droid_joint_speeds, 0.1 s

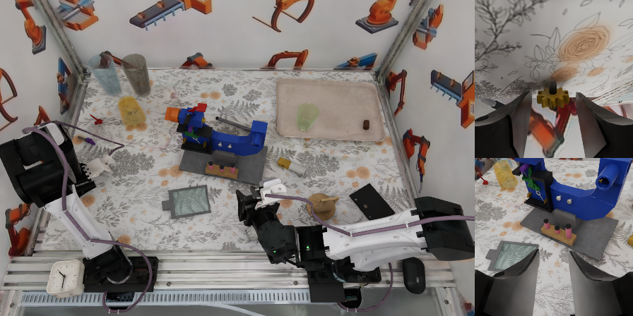R joints 89 65 26 25 68 20, 157 -33 199, 93 35 -9, 34 -93 -13, 33. L joints 29 112 68 -59 -14 84, 208 505 19, -32 8 -94, -79 -57 22, 50. Camera -172 7 954, 49 -2 -87, -1 -100 2

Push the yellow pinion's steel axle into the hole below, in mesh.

[0.00, 0.00, 0.00, 0.00, 0.00, 0.00, 0.65, 0.00, 0.00, 0.01, 0.03, 0.00, 0.00, 0.52]
